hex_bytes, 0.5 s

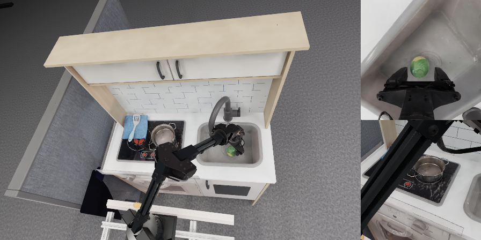R 51 782 311, 1 100 1, -63 -1 78, 52. Camera 764, -17 85 50, 98 19 0

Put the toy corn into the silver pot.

8187F889E800800800000
